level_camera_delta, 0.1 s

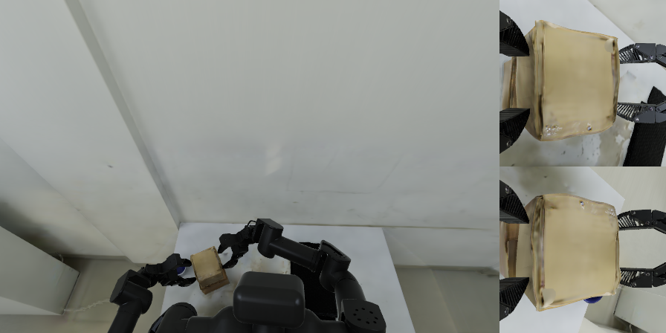R -128 1184 405, -60 78 -21, -37 -4 93, 62. L -262 1185 350, 58 77 28, 39 4 -92, 60. Camera 1388, 0 78 63, 100 0 0

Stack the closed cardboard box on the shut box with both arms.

R495509498500500501498 L504508500500501499499
